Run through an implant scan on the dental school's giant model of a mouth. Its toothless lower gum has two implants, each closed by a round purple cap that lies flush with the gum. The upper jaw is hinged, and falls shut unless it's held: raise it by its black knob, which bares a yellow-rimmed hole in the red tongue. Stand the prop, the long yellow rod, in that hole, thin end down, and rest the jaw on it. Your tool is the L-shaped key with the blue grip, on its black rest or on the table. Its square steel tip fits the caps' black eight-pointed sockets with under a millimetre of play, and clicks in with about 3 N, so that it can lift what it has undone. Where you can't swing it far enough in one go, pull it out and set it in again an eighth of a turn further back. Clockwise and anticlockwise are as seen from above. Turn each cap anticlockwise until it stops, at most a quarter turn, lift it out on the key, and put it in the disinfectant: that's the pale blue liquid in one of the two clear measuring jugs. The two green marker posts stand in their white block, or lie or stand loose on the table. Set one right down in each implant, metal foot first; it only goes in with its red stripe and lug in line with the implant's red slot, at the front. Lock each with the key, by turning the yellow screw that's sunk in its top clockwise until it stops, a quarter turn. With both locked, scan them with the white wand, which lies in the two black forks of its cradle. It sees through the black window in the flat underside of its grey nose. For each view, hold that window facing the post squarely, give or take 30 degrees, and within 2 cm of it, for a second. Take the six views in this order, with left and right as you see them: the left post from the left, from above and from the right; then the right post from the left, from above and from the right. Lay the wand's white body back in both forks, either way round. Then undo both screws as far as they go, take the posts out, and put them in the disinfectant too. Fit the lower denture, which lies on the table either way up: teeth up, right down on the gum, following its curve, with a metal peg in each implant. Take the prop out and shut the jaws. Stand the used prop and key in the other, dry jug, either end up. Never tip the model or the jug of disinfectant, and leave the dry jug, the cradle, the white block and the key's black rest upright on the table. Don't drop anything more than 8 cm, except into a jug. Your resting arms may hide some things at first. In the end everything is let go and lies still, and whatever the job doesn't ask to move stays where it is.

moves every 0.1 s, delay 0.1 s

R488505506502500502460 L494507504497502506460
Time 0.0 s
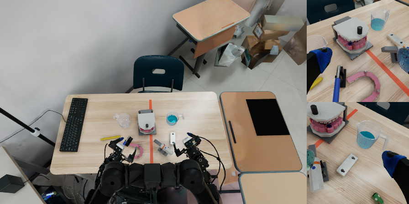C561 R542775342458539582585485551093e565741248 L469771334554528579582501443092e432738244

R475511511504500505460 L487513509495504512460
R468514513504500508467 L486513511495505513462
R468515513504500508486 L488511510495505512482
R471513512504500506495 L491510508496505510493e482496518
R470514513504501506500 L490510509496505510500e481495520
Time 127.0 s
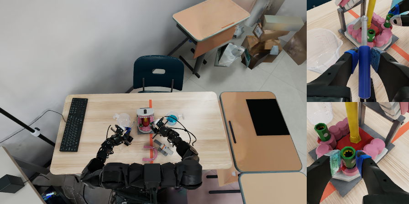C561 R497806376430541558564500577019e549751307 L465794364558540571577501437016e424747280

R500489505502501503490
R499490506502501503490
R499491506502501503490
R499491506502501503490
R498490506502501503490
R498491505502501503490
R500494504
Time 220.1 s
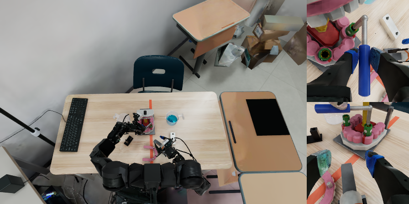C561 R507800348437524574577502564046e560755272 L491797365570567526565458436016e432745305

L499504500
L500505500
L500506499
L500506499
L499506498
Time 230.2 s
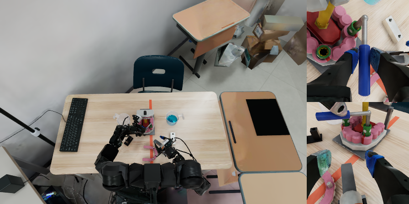C561 R507800348437524574577502564046e560755272 L491800365568566531568458440016e438752298

hold
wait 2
L503498499501494499490
L506496499501488498490
L507498496500484499490
L508497496501483498490
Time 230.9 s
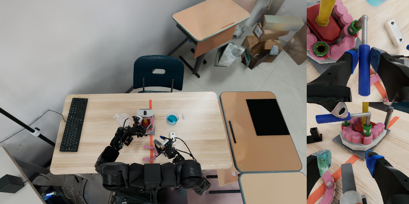C561 R507800348437524574577502564046e560755272 L492800364563567540576458450016e438754295

L507497496501482499490
L507497496501481498490
L508497497501481498490
L508497497501482498490
L509498497500482499490
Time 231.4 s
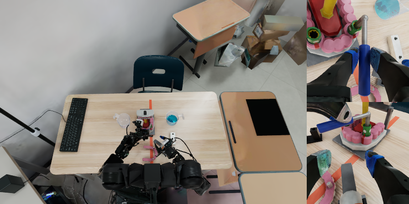C561 R507800348437524574577502564046e560755272 L495800362547566558588458477016e443758286

L510498497500482499490
L510498498501482499490
L509498498501483498490
L509500499500482498490
L508501499500482499490
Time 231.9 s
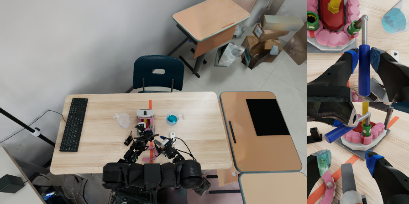C561 R507800348437524574577502564046e560755272 L499800362527566570590458505016e454761281

L508500500500483499490
L506499501500484499490e532500491
L504498501500496499490e514500494
L501497500501506498490
L499496501501507498490
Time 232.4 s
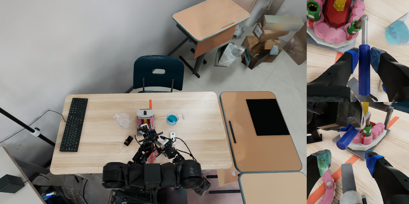C561 R507800348437524574577502564046e560755272 L500800362516566573589458518016e463762279

L500494503
L501493503
L501492503
L502488502
L501485503
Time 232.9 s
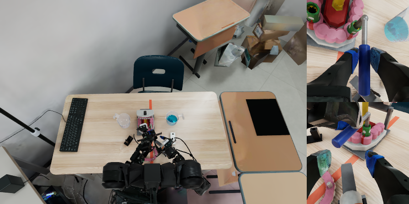C561 R507800348437524574577502564046e560755272 L500799362518568571589458517016e461762279

L502482503503500499490
L503480505504500499490
L503481507506501499490
L503485507505501499490e505500498
L502494503e505500497
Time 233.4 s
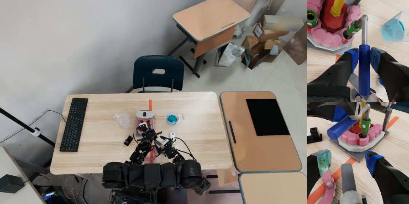C561 R507800348437524574577502564046e560755272 L500795362518567572590459516016e460762279

L503495502
L502497501
L502496501
L501497502
L501498501
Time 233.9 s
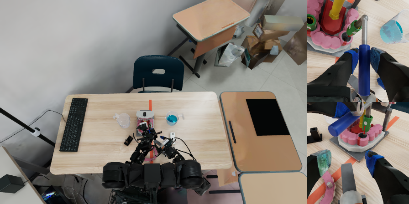C561 R507800348437524574577502564046e560755272 L500794362518566573590458515016e461762279

hold
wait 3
L500493500
L500486500501501500490
L499487498501503500490
L497492495500506500490
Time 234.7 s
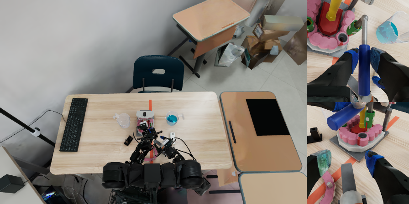C561 R507800348437524574577502564046e561755273 L501790362521565573589456514016e460762278

R496496506499494499500 L494496492500508501490e492500492
R493491511498488498500 L493496491500510501490e490499490
R494485518499485496500 L490497486499513500490
R494485518498484496500 L489496484500516500490
R495491510499490498500 L490498489501510501490
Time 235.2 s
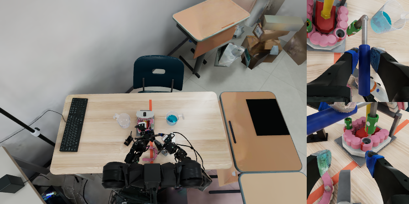C561 R504797352425530560563502578046e563754279 L499787356536565567590456494016e453761276

R497494508499492498500 L492499490500509501490
R496496505498491498500 L495498488500512501490
R499494510499492497500 L491498489500511502490
R500495508500495498500 L493499493500507501490
R500500502 L495500494500506501490
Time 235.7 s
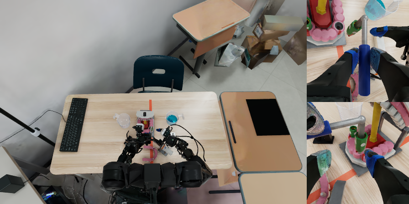C561 R502793356419532549553501585046e564753286 L497786351546565560588457479016e445759274

Re506495506 L496500493499506501490
Re507495506 L495499492499507501490
R502500502 L494499493500507500490
R501499502 L494500494500506501490
L495501496500503501490
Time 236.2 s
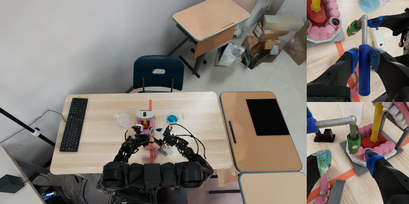C561 R502794356419533548552502586046e565752288 L495786348553565555585457469016e441758273

L498500498
hold
hold
hold
hold
